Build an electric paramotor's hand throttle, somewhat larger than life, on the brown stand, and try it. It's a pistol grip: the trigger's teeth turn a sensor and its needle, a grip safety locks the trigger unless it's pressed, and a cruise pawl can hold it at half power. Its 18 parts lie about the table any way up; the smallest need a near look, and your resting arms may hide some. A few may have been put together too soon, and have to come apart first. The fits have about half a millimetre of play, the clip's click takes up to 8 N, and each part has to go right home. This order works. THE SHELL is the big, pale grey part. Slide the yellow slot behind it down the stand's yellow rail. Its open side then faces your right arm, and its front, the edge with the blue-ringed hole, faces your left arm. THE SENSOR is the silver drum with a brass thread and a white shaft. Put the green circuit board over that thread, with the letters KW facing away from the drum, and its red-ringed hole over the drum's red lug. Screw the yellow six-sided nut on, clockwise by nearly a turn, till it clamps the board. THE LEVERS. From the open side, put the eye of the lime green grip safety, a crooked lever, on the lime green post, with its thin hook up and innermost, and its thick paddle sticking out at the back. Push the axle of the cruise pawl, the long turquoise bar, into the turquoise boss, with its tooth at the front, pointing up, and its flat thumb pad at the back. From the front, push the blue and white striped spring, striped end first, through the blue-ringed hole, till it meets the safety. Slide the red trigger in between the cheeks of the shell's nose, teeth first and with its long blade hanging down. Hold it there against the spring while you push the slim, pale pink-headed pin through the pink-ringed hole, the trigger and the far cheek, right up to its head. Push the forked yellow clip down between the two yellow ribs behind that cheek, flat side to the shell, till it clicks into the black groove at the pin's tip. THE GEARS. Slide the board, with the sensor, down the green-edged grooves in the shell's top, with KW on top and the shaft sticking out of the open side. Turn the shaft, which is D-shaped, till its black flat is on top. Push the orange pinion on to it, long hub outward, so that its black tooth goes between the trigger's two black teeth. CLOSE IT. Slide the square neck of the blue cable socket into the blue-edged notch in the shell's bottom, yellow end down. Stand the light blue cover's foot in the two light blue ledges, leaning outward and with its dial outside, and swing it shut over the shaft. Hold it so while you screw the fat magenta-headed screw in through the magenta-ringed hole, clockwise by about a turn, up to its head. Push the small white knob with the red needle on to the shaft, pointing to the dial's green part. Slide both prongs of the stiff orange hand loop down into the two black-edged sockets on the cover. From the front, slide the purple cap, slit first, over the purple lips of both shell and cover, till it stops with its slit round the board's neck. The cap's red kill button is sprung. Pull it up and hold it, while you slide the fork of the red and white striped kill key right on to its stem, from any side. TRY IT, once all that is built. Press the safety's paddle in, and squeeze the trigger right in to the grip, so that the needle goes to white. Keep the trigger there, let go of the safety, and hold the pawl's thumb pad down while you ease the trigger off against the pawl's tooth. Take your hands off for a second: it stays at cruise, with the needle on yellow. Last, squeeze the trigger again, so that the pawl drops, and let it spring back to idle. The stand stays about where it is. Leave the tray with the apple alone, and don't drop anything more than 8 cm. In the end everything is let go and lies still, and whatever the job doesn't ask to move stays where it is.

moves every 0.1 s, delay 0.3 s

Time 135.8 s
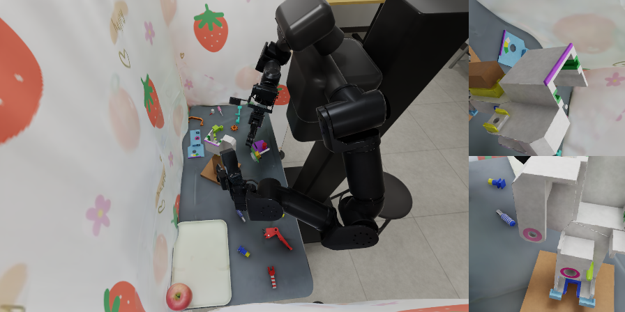C556 R518684391475576440515565575038e555653507 L491686366470553579593500535024e591657306

R493480499504487514490
R493480500505486514490
R492480500505486514490
R491479499504487514490
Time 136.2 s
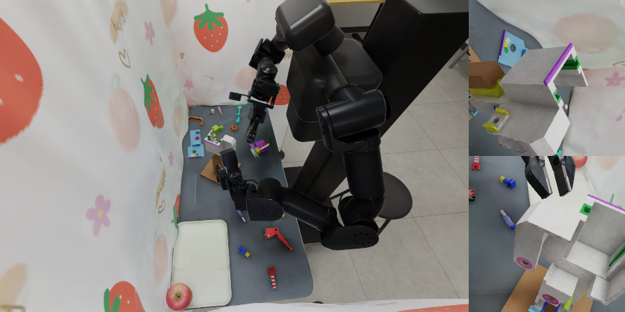C556 R517677391473575440490560579038e547651507 L491686366470553579593500535024e591657306

R492479500505487514490
R492479500505487514490
R491478499504487514490
R492478498504487514490
